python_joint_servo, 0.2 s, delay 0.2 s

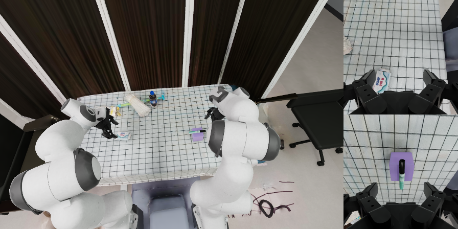R joints -16 6 -3 -132 34 122 1, 469 -320 158, -1 49 -87, -100 -3 -1, 83. L joints 13 -8 0 -140 -34 121 76, 447 249 222, 2 -50 -87, -100 -4 0, 85. Camera -135 -48 1167, 57 -4 -82, -10 -99 -2
right.servo_j([-0.283, 0.101, -0.060, -2.312, 0.586, 2.127, 0.021])
right.gripper.move(0.083)
left.servo_j([0.223, -0.143, -0.002, -2.440, -0.600, 2.106, 1.331])
left.gripper.move(0.085)

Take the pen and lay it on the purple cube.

right.servo_j([-0.285, 0.094, -0.066, -2.302, 0.566, 2.101, 0.033])
right.gripper.move(0.085)
